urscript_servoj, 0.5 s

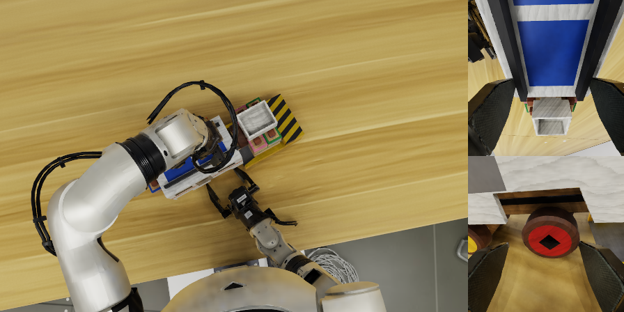R joints 6 -1 34 43 2 -39 -6, 253 -6 32, 87 44 -21, 44 -90 -3, 63. L joints -103 26 -105 15 87 -53 19, 300 -4 177, 11 -23 -97, 95 31 3, 64. Camera 126 -11 894, 19 -4 -98, -18 -98 0
servoj([0.1097, -0.0227, 0.5998, 0.7485, 0.0359, -0.6805, -0.0985]) # right
rq_move(53) # right
servoj([-1.7910, 0.4538, -1.8264, 0.2670, 1.5200, -0.9297, 0.3322]) # left
rq_move(52) # left

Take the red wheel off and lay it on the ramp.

servoj([0.0400, 0.0061, 0.5804, 0.8229, 0.0515, -0.6827, -0.0963]) # right
rq_move(182) # left
